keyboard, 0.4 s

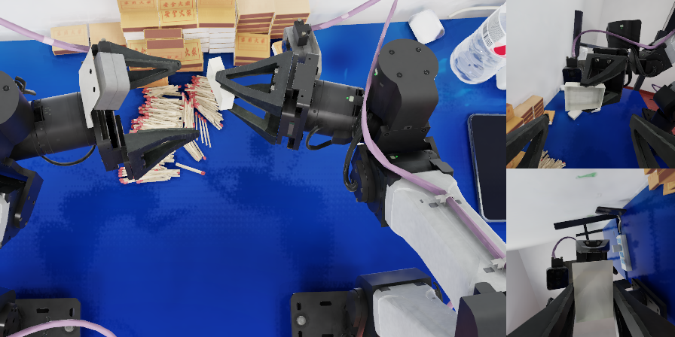R 37 636 246, -97 9 20, 5 98 -18, 33. L -17 638 232, 97 1 24, 24 -18 -95, 80. Camera 852, 10 97 24, 99 -10 0

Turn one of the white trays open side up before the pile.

R> a1 x6
